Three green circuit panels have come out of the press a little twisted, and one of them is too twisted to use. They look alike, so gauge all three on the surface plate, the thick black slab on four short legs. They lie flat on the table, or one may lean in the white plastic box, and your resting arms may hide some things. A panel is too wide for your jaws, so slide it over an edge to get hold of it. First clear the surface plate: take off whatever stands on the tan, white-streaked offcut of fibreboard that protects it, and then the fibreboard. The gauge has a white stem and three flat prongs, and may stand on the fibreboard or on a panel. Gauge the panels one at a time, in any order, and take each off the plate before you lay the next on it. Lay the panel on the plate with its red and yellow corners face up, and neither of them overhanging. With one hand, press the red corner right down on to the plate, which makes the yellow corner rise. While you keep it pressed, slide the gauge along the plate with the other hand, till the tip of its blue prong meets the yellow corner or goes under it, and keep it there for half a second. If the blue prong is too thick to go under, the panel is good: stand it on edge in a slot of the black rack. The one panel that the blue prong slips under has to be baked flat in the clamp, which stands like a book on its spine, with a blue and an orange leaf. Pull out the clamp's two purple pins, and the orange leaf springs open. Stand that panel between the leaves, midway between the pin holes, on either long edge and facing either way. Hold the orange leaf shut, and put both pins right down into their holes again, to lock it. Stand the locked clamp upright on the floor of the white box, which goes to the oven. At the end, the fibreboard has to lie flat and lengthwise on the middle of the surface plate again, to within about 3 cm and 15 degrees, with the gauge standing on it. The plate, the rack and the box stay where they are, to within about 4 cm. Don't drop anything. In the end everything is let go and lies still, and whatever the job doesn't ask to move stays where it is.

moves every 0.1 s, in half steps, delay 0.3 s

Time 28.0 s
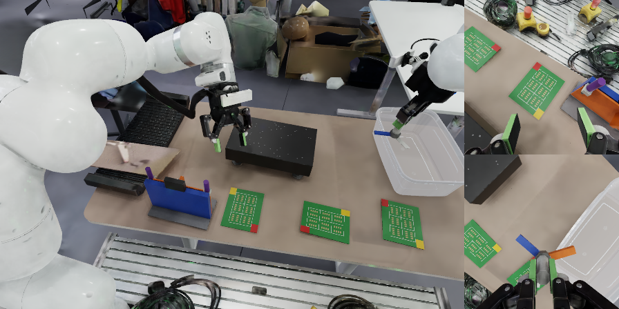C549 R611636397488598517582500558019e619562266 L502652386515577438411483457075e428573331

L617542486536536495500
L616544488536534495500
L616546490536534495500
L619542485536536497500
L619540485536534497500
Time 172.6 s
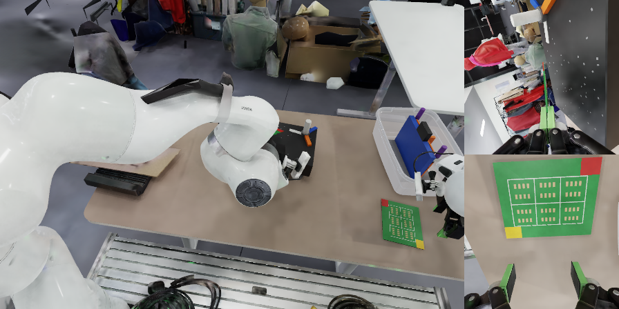C549 R642686348505600499528499596075e619563246 L522656410514544588479589459003e426565306

L396490561486478521497
L396492563483478519497
L398494562481480518497
L400496562477482517497
L400496564476484515497
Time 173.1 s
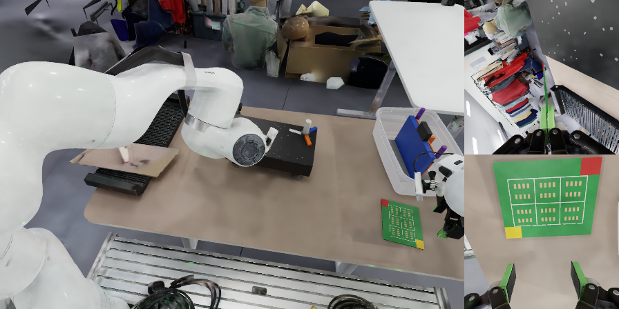C549 R642686348505600499528499596075e619563246 L493654426484553583473579445003e422565307

L400496564474484511497
L400494564473486509497
L400494564471486510497
L400494564471486510497
L408506562471488508497
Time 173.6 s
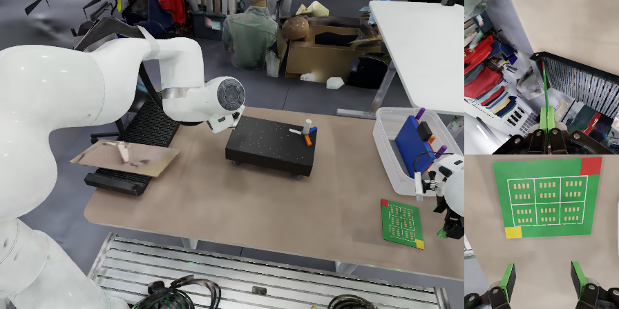C549 R642686348505600499528499596075e619563246 L464653442464565567474561426003e421565312

L412518562473488507497
L446544539483492505497
L481560520492498502497
L506572501
L497568505
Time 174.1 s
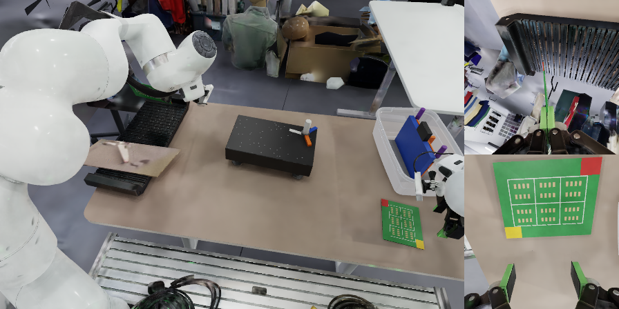C549 R642686348505600499528499596075e619563246 L438655456451575544479539410003e424569323

L497540507
L501512506
L501492504
L500496502
hold
